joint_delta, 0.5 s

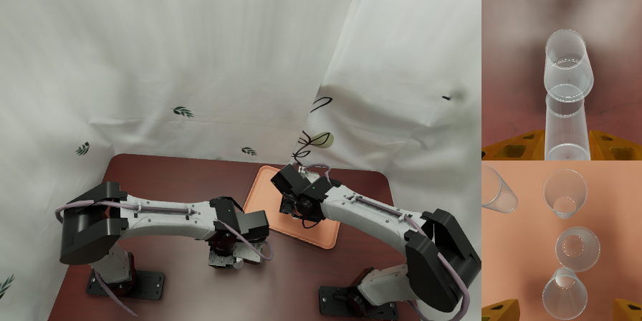R joints 44 83 49 -44 20 52, 237 -155 83, 39 -10 -92, -18 -98 3, 56. L joints -72 95 60 -57 1 19, 83 52 63, -2 2 -100, -100 0 2, 25. Camera -138 4 871, 55 3 -83, 8 -100 2

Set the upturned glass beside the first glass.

R495531456578498493499 L499516490526503499498
